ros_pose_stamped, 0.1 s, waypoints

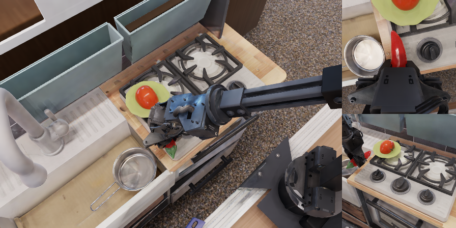R 237 128 48, 15 -3 -99, -23 -97 -1, 23. Camera 84 252 550, 34 -29 -89, -65 -76 1
pose: {position: {x: 0.2375, y: 0.1285, z: 0.0477}, orientation: {x: 0.991, y: -0.114, z: 0.077, w: 0.005}}
gripper: {position: 0.0228}

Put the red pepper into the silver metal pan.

pose: {position: {x: 0.2371, y: 0.1363, z: 0.0482}, orientation: {x: 0.989, y: -0.136, z: 0.049, w: -0.003}}
gripper: {position: 0.0118}
